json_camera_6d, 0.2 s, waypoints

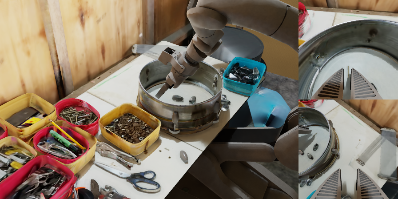R 239 -299 1471, -40 76 51, -15 -60 78, 41. L 44 -22 1345, -43 52 74, 52 -53 67, 17. Camera 881, 0 -79 -61
{"right": {"position": [0.239, -0.299, 1.471], "rotation": [-0.905, -0.232, -0.357, -0.155, -0.602, 0.783], "gripper": 0.041}, "left": {"position": [0.044, -0.022, 1.345], "rotation": [-0.739, -0.673, 0.042, 0.519, -0.528, 0.672], "gripper": 0.017}}

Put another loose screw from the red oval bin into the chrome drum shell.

{"right": {"position": [0.239, -0.299, 1.471], "rotation": [-0.905, -0.231, -0.357, -0.154, -0.603, 0.783], "gripper": 0.042}, "left": {"position": [0.034, -0.063, 1.300], "rotation": [-0.747, -0.665, 0.023, 0.495, -0.533, 0.687], "gripper": 0.019}}
